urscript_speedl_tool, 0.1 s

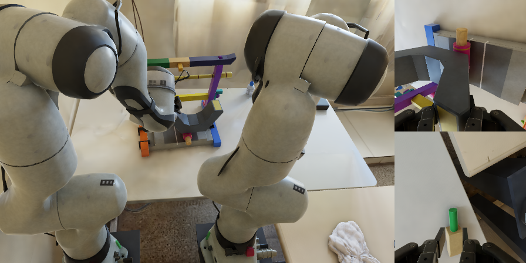R 275 845 596, -34 90 -27, -26 -37 -89, 28. L -40 765 782, 41 78 47, -83 54 -16, 40. Camera 922, 5 74 67, 100 -7 0

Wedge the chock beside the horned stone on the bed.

speedl(in_tool([0.000, 0.000, 0.000, 0.00, 0.00, 0.00]), a=5) # right
rq_move(176) # right
speedl(in_tool([0.000, 0.000, 0.000, 0.00, 0.00, 0.00]), a=5) # left
rq_move(253) # left
